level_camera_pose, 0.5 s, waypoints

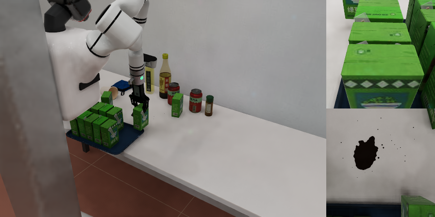R -98 663 1135, 3 99 14, 86 5 -51, 34. L -365 773 1180, 63 69 -35, -49 0 -87, 0. Camera 788, 0 51 86, 100 0 0
R475666534503599514586505449034 L409693545563569465451500413000

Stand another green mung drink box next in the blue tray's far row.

R463667529500599515587507451000
